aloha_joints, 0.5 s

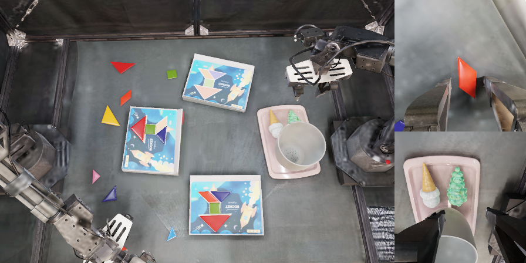R joints -34 -21 40 0 71 50, 127 -281 143, -2 -2 -100, 9 -100 2, 45. L joints -44 14 32 1 45 -13, -232 235 13, 1 1 -100, -84 54 0, 38. Camera -279 25 918, 37 -1 -93, -3 -100 0
[-0.767, 0.239, 0.554, 0.012, 0.789, -0.228, 0.61, -0.600, -0.364, 0.703, 0.007, 1.236, 0.869, 0.73]

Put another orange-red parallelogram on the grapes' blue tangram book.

[-0.765, 0.239, 0.559, 0.008, 0.779, -0.217, 0.08, -0.600, -0.364, 0.703, 0.007, 1.236, 0.869, 0.73]
